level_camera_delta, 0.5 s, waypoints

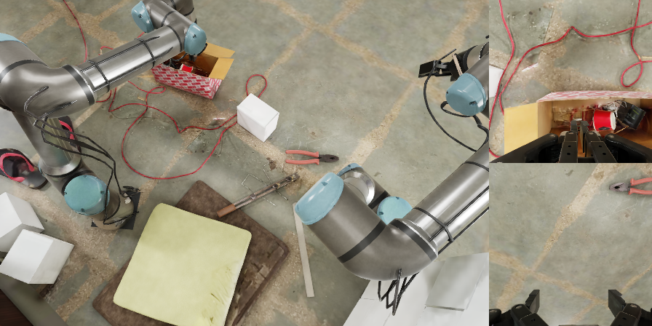R 560 693 556, 2 89 46, -100 -2 10, 88. L -185 892 794, 1 100 0, -93 1 36, 8. Camera 1099, 1 93 38, 100 -1 0

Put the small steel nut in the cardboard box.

L495611526500500500492
